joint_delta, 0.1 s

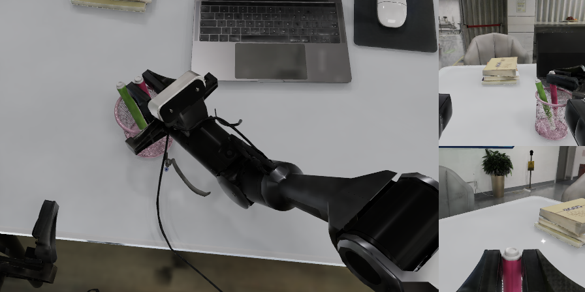R joints 46 126 -72 -2 -51 3, 398 145 136, 66 75 -5, 75 -66 0, 13. L joints -7 3 0 -3 4 3, 180 271 197, 100 -9 2, -9 -99 -6, 89. Camera 8 4 733, 45 3 -89, 7 -100 0

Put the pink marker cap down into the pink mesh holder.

R496508509500493498491
